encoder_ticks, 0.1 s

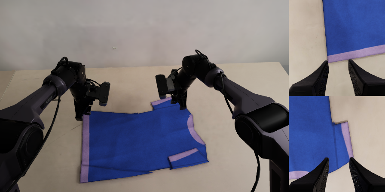R joints 13 128 -107 8 61 -80, 464 -109 87, 18 16 -97, 98 9 19, 37. L joints -14 118 -93 3 65 84, 424 225 91, 9 2 -100, -99 9 -9, 37. Camera 9 28 704, 60 -3 -80, -5 -100 0
2191,3504,825,2135,2743,1139,37,1892,3387,988,2078,2786,2998,37

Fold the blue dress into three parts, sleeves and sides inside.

2208,3546,740,2104,2768,1105,38,1904,3410,946,2068,2790,3019,38
